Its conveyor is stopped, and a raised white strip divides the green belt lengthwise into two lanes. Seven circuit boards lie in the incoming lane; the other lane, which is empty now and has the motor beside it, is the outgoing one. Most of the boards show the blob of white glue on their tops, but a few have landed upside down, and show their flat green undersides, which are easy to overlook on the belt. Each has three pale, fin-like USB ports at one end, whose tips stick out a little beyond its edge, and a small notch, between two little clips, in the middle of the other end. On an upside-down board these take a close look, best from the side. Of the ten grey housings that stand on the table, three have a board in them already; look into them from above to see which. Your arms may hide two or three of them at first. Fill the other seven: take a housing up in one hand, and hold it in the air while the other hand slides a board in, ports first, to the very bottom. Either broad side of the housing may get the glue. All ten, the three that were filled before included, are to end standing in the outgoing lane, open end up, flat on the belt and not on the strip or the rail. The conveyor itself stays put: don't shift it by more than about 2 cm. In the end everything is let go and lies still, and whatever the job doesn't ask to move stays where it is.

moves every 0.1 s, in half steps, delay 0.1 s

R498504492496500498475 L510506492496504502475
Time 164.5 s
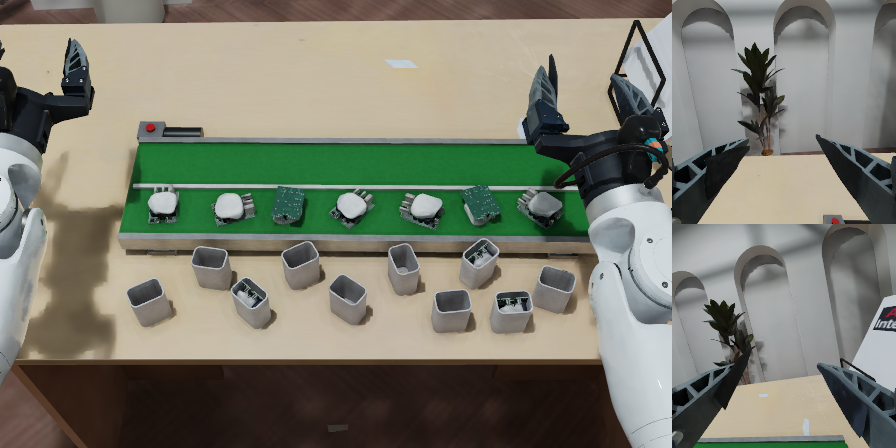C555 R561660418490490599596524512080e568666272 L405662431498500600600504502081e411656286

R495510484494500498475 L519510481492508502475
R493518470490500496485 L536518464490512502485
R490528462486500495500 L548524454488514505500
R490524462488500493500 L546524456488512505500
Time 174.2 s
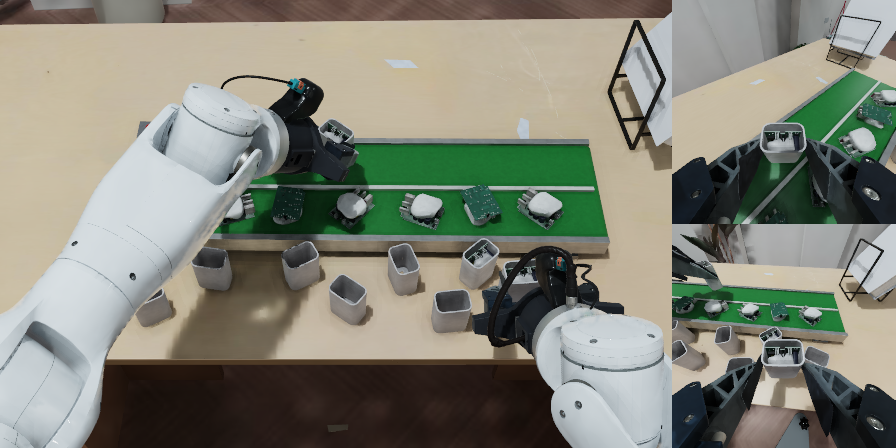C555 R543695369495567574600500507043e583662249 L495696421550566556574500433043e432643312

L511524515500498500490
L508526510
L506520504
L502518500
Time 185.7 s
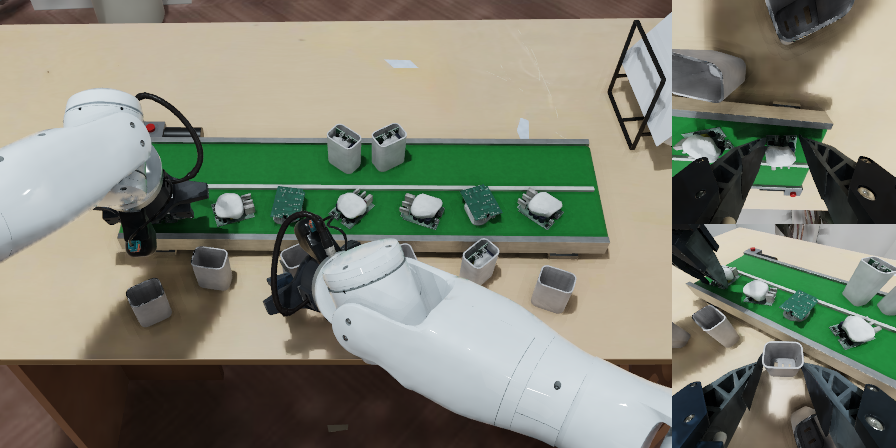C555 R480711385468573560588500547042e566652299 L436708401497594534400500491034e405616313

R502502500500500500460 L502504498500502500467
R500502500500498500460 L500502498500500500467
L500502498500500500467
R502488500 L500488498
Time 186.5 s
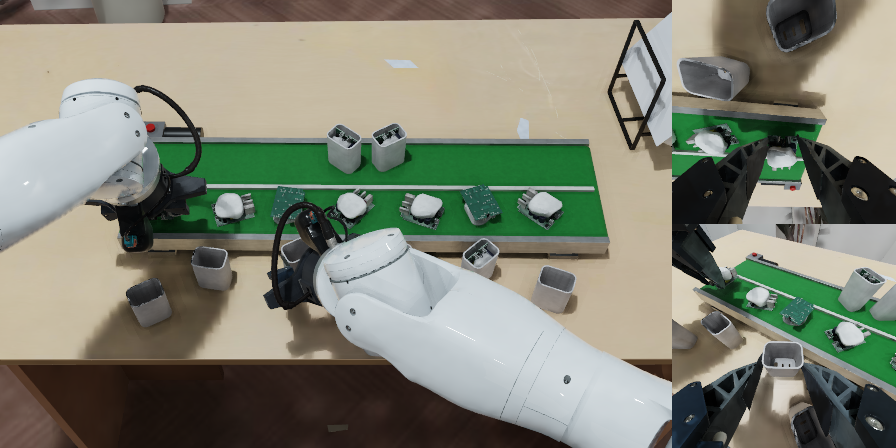C555 R480703385468574560588500547042e567651299 L436701400497594533400500492034e403614312

R496478504 L500474508
L500494502
L498496502
L498496504
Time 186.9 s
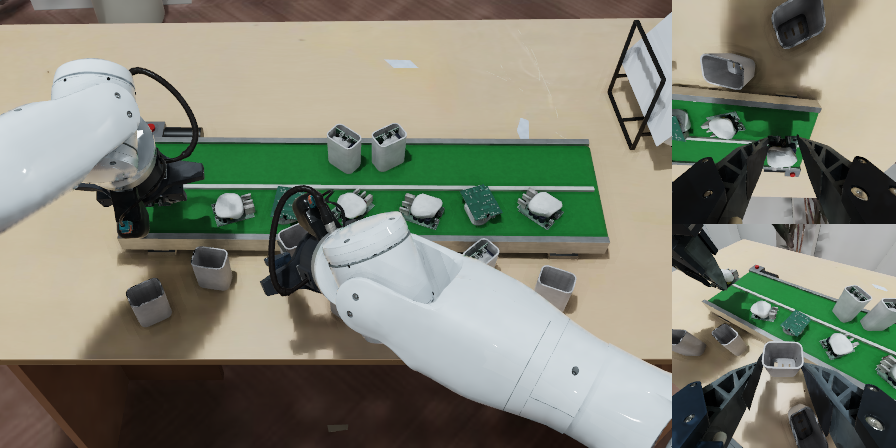C555 R480700385468573560588500547042e567650300 L436698401497594534400500492034e402612312

L498494504
L500496504
L500496502
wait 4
R502498500500498500490 L506496500496496494490
R504498500500494500490 L512494497492490490490
R508492502500486500490 L524484497485484485490
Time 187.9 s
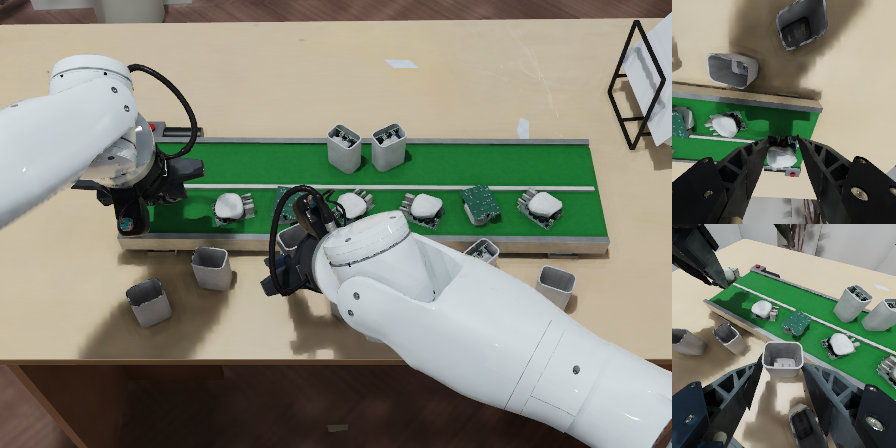C555 R480700385466573559587500549042e569649300 L437697400499595532401503488034e403612313

R510488502500480500490 L538478492481480479490
R516484507502478500490 L542472496481478477490
R518484507502476498490e541448522 L544472494481478477490
R522484509502476498490e539444522 L544472496481478477490
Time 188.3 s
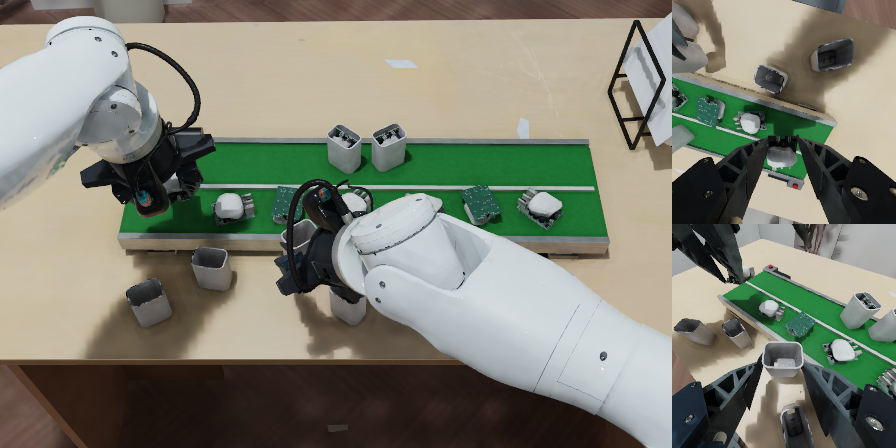C555 R481698384457573552578502563042e574643303 L446692398511598518405516472034e406611315

R525480513504476498490 L544472496481478477490
R525480513504476498490 L544474494481478479490
R523482511502476500490 L544474494481478479490
R523482511502478500490 L544474494481478477490
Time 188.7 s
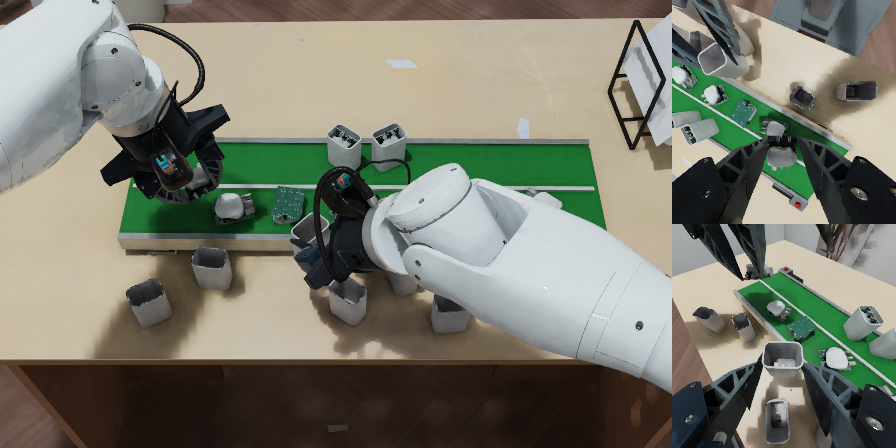C555 R484695385448573544565501576042e580634306 L455687396525597506415525454034e411611318

R523484511502478498490 L544474494481478477490
R521484511502476498490 L544474492479478477490
R521482511502476500490 L544476490479478477490
R523482511502476500490 L544476492479478477490
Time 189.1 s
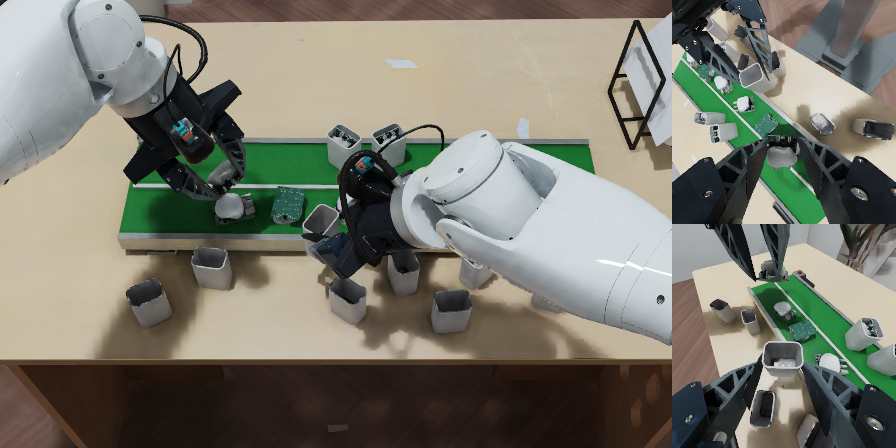C555 R487692386441573534551501586042e582628308 L464681394541591498428531437034e414611320

R523484511500476500490 L544476492479478477490
R521484511500476498490 L546476492479478477490
R519484511502476498490 L544478490479478477490e504496502
R514482507502476500490 L544478490479478477490e500496500
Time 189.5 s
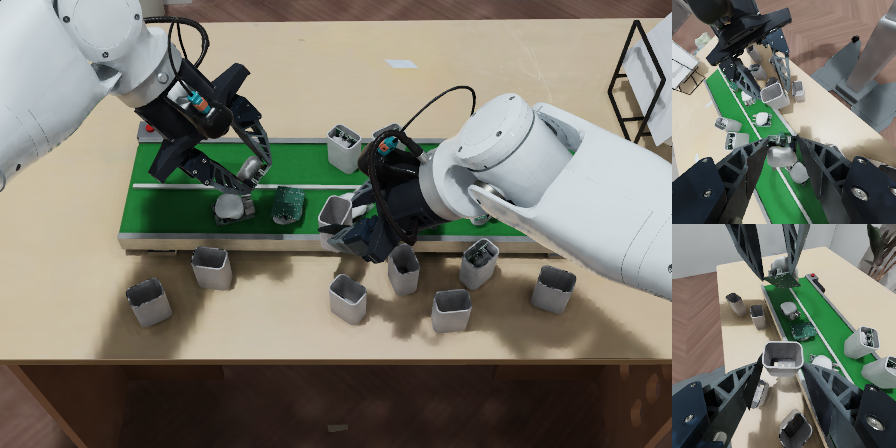C555 R491689387436573523534501594042e582622311 L474675392558581492445531422034e416612321

R516484507502476500490 L538478492481478479490
R516484507502476500490 L542476492481478477490
R516484507502476500490 L544476490479478477490
R514486507502476500490 L544476490479478477490
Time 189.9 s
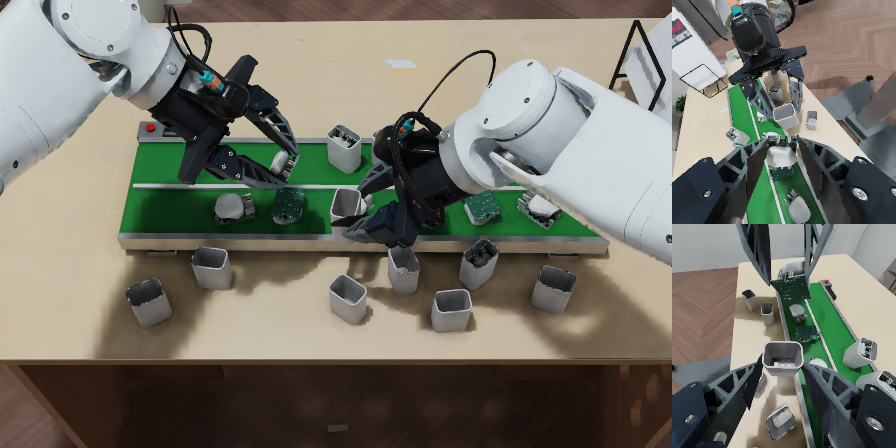C555 R495686387432573511517500599042e578618314 L482670390571570491463526411034e415613320

R510488508500476500490 L544476490481478477490
R508490506500476498490 L542478490481478477490
R506490506502478498490 L538480490481480477490
R504494506502488500490 L524488493487488487490
